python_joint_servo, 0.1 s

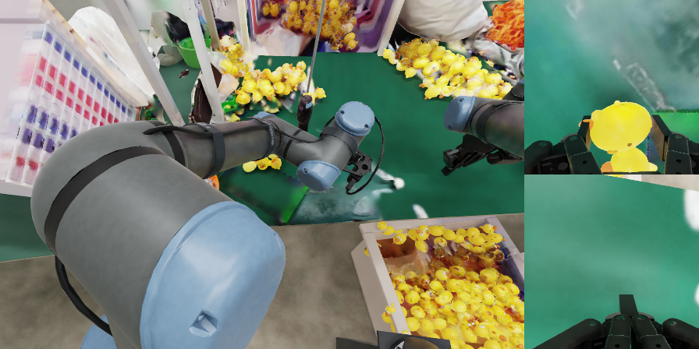R joints -97 -115 -102 -63 98 156, 529 -460 52, -16 17 -97, -24 95 21, 0. L joints -120 -118 -102 -46 98 90, 488 -82 51, 14 9 -99, -86 51 -7, 56. Camera 67 10 760, 49 11 -86, 12 -99 -6
right.servo_j([-1.692, -2.002, -1.786, -1.107, 1.718, 2.731])
right.gripper.move(0.000)
left.servo_j([-2.095, -2.057, -1.786, -0.796, 1.716, 1.565])
left.gripper.move(0.056)

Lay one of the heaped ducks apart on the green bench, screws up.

left.servo_j([-2.099, -2.076, -1.739, -0.851, 1.680, 1.822])
left.gripper.move(0.015)
